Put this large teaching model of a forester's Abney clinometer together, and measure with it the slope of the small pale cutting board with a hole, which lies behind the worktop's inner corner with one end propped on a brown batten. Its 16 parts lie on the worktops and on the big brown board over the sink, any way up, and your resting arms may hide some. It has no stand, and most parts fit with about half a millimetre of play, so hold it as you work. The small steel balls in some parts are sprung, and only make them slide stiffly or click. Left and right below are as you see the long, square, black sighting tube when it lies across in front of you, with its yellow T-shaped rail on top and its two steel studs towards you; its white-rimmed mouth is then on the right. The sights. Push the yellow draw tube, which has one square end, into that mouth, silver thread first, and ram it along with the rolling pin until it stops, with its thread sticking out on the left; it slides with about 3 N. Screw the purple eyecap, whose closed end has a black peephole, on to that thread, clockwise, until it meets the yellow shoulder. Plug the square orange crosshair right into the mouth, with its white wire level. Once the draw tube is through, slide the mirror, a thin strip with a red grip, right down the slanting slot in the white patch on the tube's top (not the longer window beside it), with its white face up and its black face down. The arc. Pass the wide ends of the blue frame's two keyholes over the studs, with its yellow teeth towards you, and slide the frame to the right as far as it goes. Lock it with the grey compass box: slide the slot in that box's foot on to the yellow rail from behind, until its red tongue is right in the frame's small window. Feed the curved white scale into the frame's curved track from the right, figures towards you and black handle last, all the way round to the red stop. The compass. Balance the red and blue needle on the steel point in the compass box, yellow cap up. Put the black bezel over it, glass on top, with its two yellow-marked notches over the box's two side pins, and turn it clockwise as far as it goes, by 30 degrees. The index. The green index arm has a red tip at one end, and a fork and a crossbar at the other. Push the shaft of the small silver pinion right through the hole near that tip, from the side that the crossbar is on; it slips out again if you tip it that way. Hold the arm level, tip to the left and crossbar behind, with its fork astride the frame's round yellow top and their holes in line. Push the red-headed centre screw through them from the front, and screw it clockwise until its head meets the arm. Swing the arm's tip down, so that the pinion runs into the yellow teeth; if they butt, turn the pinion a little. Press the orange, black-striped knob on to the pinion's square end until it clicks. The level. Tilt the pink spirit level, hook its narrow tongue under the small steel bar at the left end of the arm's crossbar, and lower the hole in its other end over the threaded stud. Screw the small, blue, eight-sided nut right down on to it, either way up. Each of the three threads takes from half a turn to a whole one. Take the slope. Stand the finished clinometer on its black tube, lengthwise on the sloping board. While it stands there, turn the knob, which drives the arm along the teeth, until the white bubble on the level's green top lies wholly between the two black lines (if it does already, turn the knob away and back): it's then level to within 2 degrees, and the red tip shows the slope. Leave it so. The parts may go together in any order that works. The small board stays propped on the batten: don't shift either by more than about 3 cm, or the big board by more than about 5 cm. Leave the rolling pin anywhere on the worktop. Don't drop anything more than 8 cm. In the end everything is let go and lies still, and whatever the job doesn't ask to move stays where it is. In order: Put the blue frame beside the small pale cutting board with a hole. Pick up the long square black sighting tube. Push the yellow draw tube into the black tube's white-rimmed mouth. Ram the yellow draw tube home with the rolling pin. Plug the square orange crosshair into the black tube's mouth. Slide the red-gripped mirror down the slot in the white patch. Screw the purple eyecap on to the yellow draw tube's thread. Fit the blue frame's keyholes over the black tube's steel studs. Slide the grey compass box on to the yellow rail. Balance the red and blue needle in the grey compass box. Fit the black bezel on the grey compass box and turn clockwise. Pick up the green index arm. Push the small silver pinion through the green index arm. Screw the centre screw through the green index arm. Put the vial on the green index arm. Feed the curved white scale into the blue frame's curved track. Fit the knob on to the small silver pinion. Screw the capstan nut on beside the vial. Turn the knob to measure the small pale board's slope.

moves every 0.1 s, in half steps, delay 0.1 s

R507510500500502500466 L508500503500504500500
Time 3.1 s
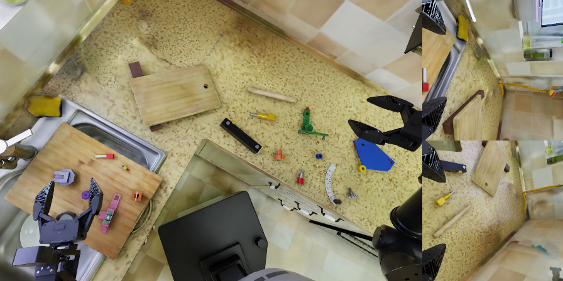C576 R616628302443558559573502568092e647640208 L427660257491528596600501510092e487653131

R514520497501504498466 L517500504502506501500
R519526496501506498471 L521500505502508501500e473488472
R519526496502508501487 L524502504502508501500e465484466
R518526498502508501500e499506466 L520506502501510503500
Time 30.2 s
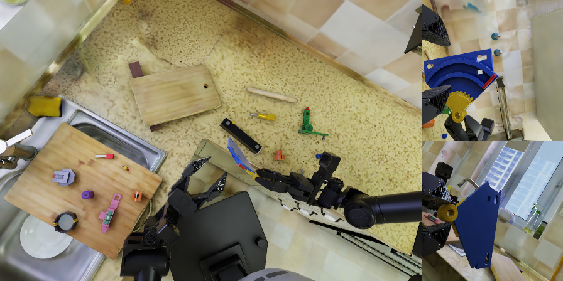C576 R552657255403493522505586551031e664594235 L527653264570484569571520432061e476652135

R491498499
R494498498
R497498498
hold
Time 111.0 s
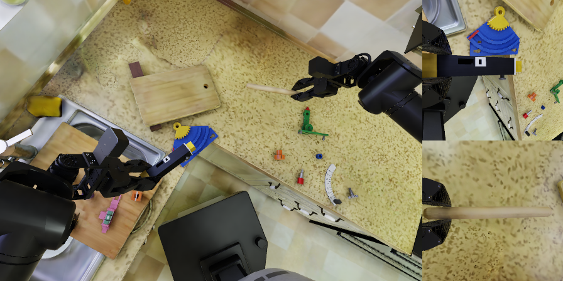C576 R604683335472595515510488599019e650592250 L482665256563577508555462426032e426597175

R470486501515488503490
R471488500515488503490 L500502500
R478490500509492504490
R484492499509494501490
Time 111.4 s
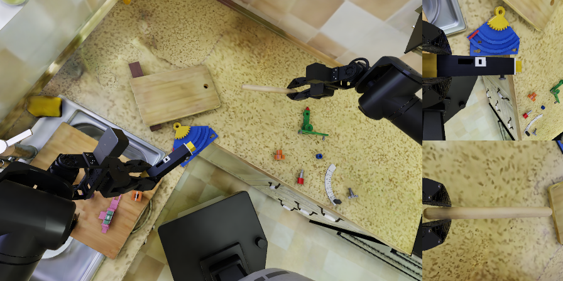C576 R598681335469593521503479598019e653592248 L482665256563577508555462426032e426597175

R477490501513490502490
R468488497515488503490
R471490497514488505490
R481492496509492504490
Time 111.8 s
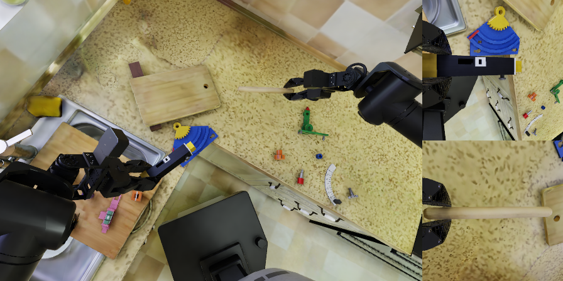C576 R593679335465590527497470595019e654592246 L482665256563577508555462426032e426597175

R483494496511494502490
R478490497513492502490 L498500499
R468490493513488502490
R470490494515488503490
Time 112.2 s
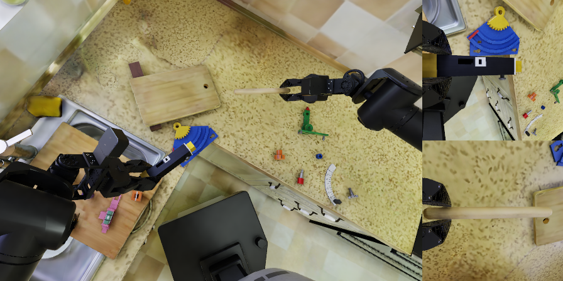C576 R589678335462587532492462592019e656591245 L482665256563577508555462426032e426597175

R481492496511492502490
R483494493509492501490
R477490494513490502490
R472488491515490503490
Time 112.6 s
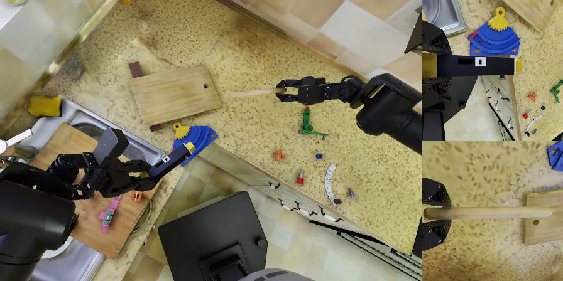C576 R584676334459583537486454588019e657591243 L481665256563577508555462426032e426597175

R472490491514490505490
R478492492509492504490
R481492492509492501490
R478488492513492502490
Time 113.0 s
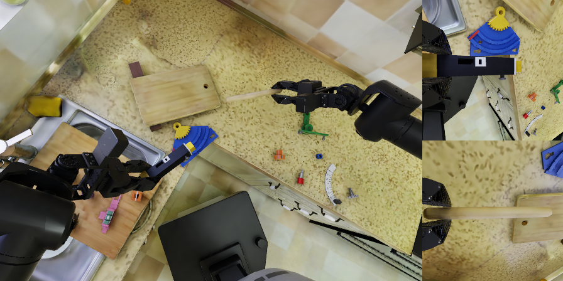C576 R579674332454579541481446582019e659591242 L481665256563577508555462426032e426597175

R472488491515490503490
R475490487515490503490
R480490491511492502490
R481490489511492502490
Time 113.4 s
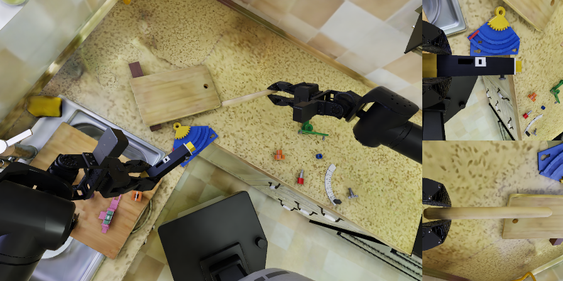C576 R575673331450574545478439576019e660591241 L481665256563577508555462426032e426597175

R477488491512492504490
R474488485514490505490
R474488485514490505490
R482490487511492502490
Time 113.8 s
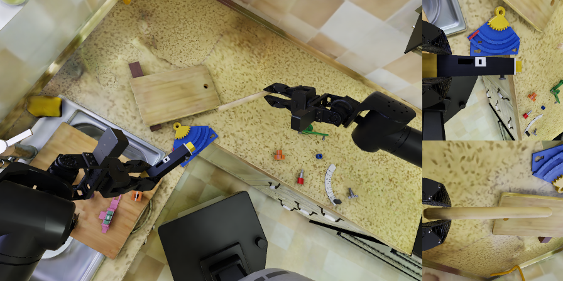C576 R570670329446569549475432568019e661591240 L481665256563577508555462426032e426597175

R481490489511492502490 L500500500500498500490
R479486488514492505490
R477486484515492503490
R478488482513492502490
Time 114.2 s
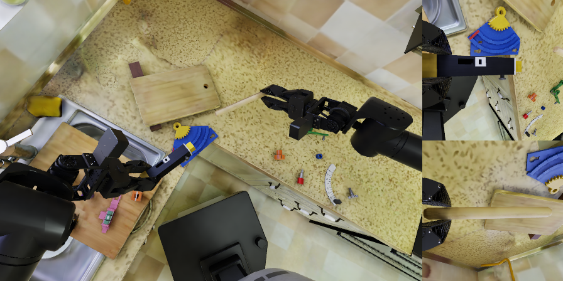C576 R566668326442563551473425560019e662591239 L481665256563577508556462426032e425597175

R480488486511492502490
R482488487512492504490
R480484486514492505490
R479486481512492504490
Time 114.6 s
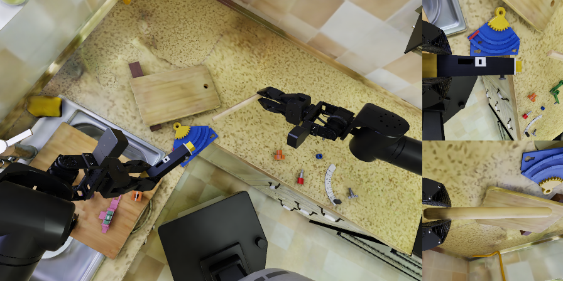C576 R561665323437556554471419551019e662591238 L481665256563577508556462426032e425597175

R479486481512492504490
R481488485512492504490
R484488484512494504490
R484486481512494504490
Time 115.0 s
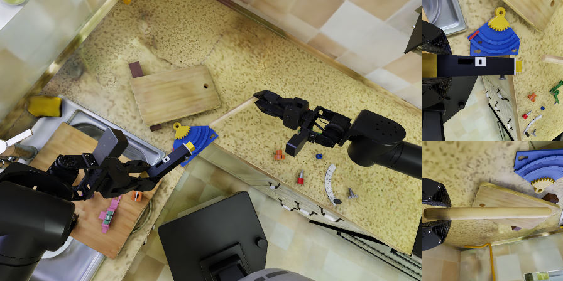C576 R558663321433551555470415543019e663591237 L481665256563577508556462426032e425597175

R482486480511494502490
R486488485509494504490
R487488486509494504490
R489490488509496501490
